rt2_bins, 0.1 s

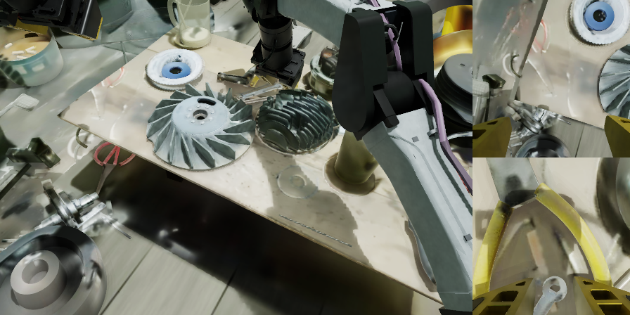R 541 -134 13, 30 -19 -94, -49 -87 2, 28. L 408 220 196, 48 -7 -87, -15 -99 0, 71. Camera -69 -40 475, 65 -1 -76, 2 -100 3

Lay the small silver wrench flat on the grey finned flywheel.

0 128 128 128 129 128 128 194 128 128 128 128 128 128 63
